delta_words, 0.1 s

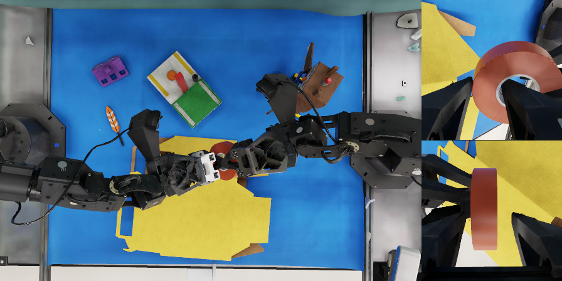R 52 510 -29, -65 73 -22, 70 69 20, 40. L 7 537 -37, 71 68 18, 66 -73 18, 24. Camera 722, 0 100 2, 100 0 0

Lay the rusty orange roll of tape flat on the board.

R left 2 up 11 away 4 tipaway 1 cw 1 tipleft 2 close 1 L right 0 tipaway 0 close 24
